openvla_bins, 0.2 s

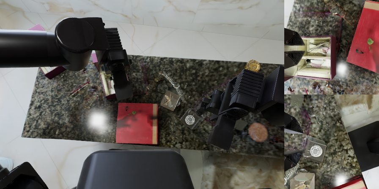R 230 71 642, 0 29 96, -91 -39 12, 37. L -89 -85 705, -5 12 99, -96 25 -8, 11. Camera 742, 0 -29 -96

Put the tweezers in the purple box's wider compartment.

128 128 128 128 128 128 91 128 125 119 128 128 128 27
